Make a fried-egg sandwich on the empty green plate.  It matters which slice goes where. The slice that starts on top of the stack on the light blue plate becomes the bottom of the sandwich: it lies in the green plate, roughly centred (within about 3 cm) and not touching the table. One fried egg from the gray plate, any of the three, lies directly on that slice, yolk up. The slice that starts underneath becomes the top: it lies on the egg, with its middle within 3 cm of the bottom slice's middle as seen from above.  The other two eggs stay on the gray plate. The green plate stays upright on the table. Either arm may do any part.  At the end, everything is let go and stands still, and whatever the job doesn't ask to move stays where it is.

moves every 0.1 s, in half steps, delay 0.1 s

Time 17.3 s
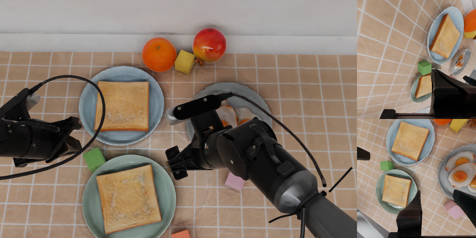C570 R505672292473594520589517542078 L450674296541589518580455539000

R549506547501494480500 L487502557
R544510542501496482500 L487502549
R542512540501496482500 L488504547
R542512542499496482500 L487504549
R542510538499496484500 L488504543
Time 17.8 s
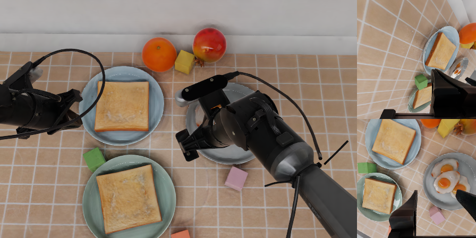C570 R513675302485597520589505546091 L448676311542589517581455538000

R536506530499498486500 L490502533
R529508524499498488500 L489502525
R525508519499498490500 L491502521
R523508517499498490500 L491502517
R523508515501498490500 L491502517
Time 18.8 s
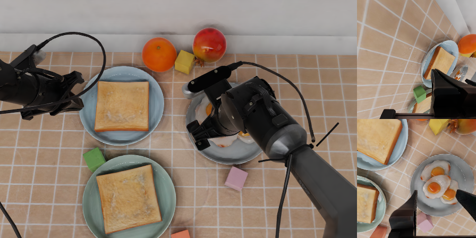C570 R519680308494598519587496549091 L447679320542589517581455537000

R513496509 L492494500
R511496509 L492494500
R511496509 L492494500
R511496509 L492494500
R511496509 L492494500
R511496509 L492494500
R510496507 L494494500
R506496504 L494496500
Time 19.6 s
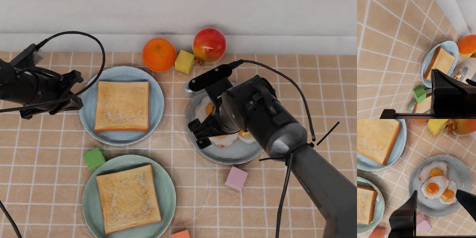C570 R520680310494598519587495549091 L447679321541589517581455538000

R504498502 L496496500
L496496500
L496496500
L496496500
L496496500
L496498500
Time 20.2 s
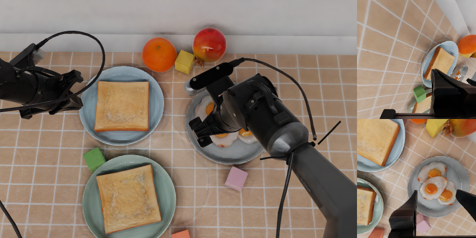C570 R520680310494598520587495549091 L447679321541590516581455538000

hold
hold
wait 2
R500506502
R498510506
R498514508
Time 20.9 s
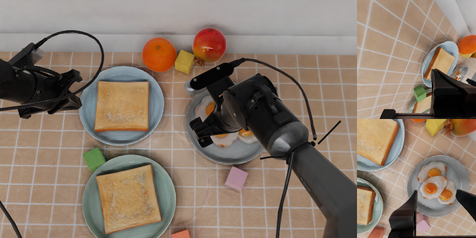C570 R521680310495598519587495549091 L446679321541590516581456538000

R497514510
R497514512502500504500
R495510512
R495510510
R494514506
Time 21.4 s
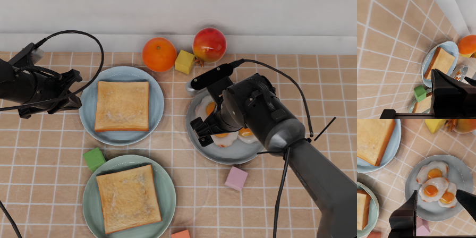C570 R521683311496598518587495549091 L446679321541590516581456538000

R492516504
R494520500
R496520498
R498522496
R498522496
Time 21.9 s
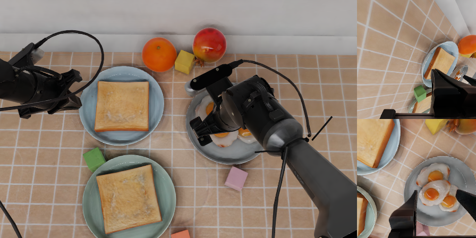C570 R521685312495598520587495549091 L446679321541590516581456538000

R498524496
R496524496
R496522496
R498522496
R498522494
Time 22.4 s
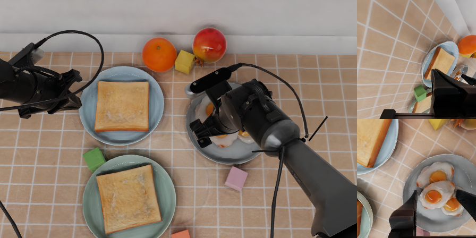C570 R521689312495598520587495549091 L446679321541590516581456538000

R498524494
R498524496
R500500500500500500500
R500500500
hold
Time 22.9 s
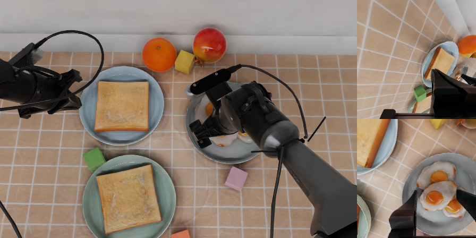C570 R521690313494598521587495549091 L446679321541590516581456538000

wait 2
R500508498
R500514498
R500514498500500500495
R500512498500500500495
R498512498500500500492
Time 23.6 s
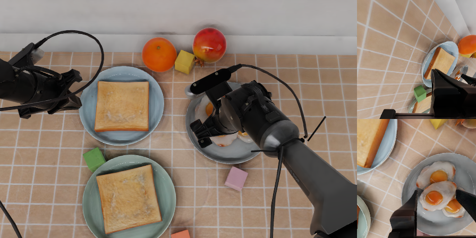C570 R521690313495598521587494549090 L446679321541590516581456538000

R496512496500500502492
R496512496500500502492
R496512496498500502492
R496512494498500502492
R496512494498500500492
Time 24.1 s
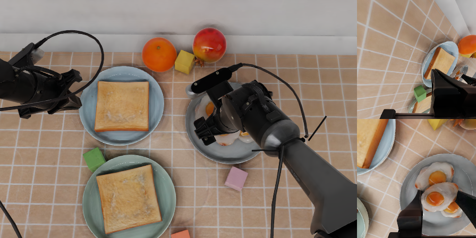C570 R521690313495598521587494549076 L446679321541590516581456538000

R496512494498500500495
R496512492498500502495
R496494494498500502506
R496476494
R496444492
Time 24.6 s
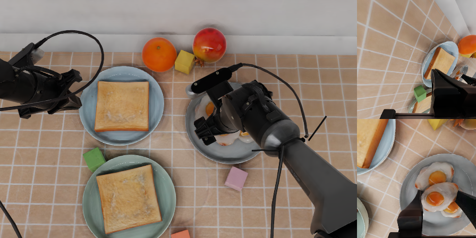C570 R521690313495598521587494549076 L446679321541590516581456538000

R494414496
R492424498
R492448498
R492474498
R492484498
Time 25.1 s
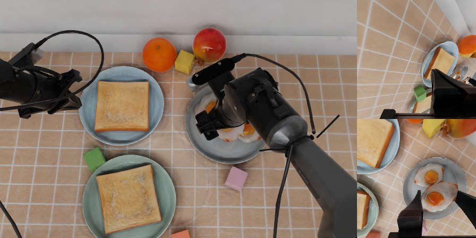C570 R522681313496598520587493549076 L446679321541590516581456538000

R490484499
R490484499
R490484499
R490484499
R490484499
R490484499
R492486500
R496490500
R498494500
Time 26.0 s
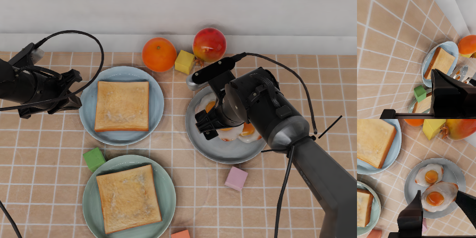C570 R521679313495598520587494549076 L446679321541590516581456538000

hold
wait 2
R479498483500506500500
R458496466500512500500
R441496451498516500500
R437500441496518500500
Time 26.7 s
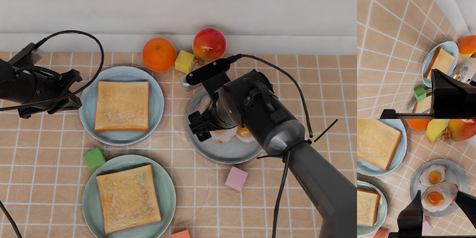C570 R517677310494598521589496546076 L446679321541590516581456538000

R441502439496520498500
R443504439496522498500
R443506439498522498500
R443506441498520498500
R443508441498520498500
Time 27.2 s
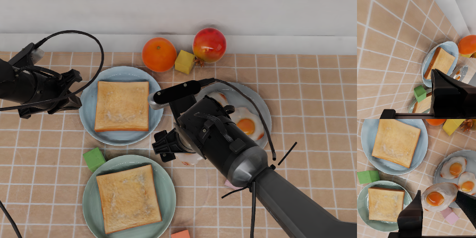C570 R502676298495598520594498535076 L446679321541590516581456538000

R443508443498520498500
R443510445498520498500
R441512447498520498500
R439518447498520496500
R439522447498520496500
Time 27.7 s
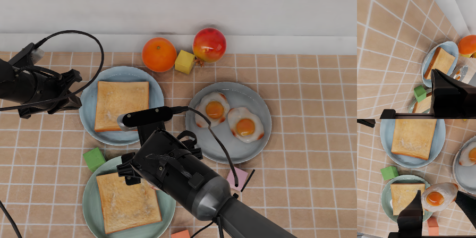C570 R488676286495598520597500522076 L446679321541590516581456538000

R439528447498522496500
R441534449498522496500
R454534458500518496500
R466542470500516496500
R475548477500514496500
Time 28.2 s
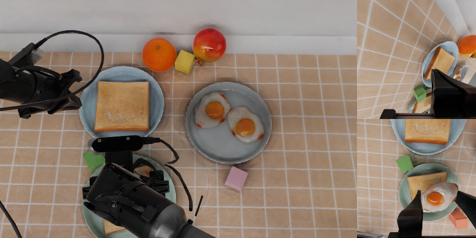C570 R475679275497598518600501510076 L446679321541590516581456538000

R487542489500510496500
R496532496502506496500
R500520504502502498516
R500516504502500498516
R500516504502500498509
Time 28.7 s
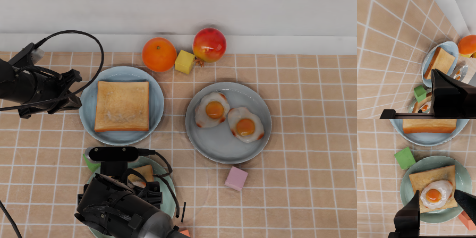C570 R473684273500599517600499504082 L446679321541590516581456538000

R500516504
R500516504
R500516504
R500504504
R500492504
R500468504504500500500
R502450504
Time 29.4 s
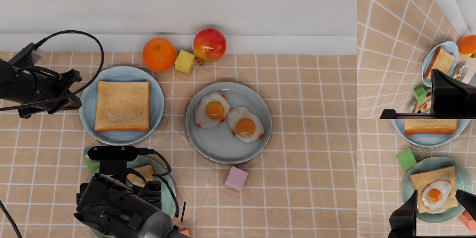C570 R472683273499598518600500504091 L446679321541590516581456538000

R512448529506498506495 L502500502500502502500
R517452555509496512495 L504502506502506502500
R519464563509496512492 L506502506502506502500
R522478575507496514492 L510504507504512504500
R518488579507494518492 L514506507504516506500
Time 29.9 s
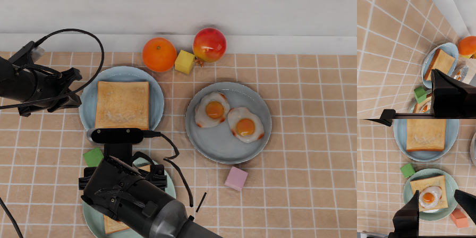C570 R475675280495598521600504506082 L446679322541590517582456537000

R514490577507494518492 L512506507506516506500
R514492581509494518492 L516508507506518506500
R514496583509494518492 L519508509506520506500
R512500579509494518492 L519506511506518506500
R514508581509494518492 L516504507504516504500
